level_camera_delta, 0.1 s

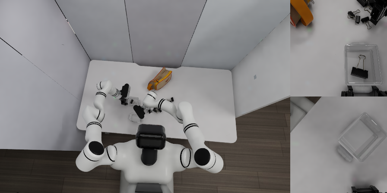R 9 1244 313, -4 100 6, -56 -7 82, 31. L -146 1259 385, 33 94 -1, -12 3 -99, 39. Camera 1276, 0 95 32, 100 0 0

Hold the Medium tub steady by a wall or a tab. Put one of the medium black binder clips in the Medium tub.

R497488504500500500469 L499501498499500500461
